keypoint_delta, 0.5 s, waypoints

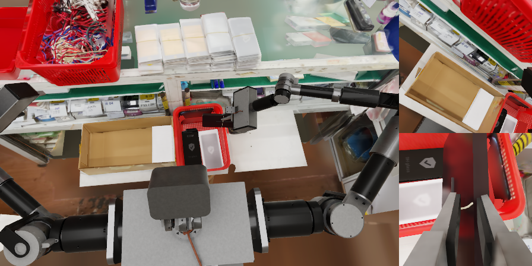R 92 1025 459, -56 82 13, 4 -13 99, 10. L -491 712 362, -3 82 57, 76 -35 55, 82. Camera 1250, -1 93 36, 100 1 0

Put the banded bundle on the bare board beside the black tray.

R651556546492492507497499487 L500500500
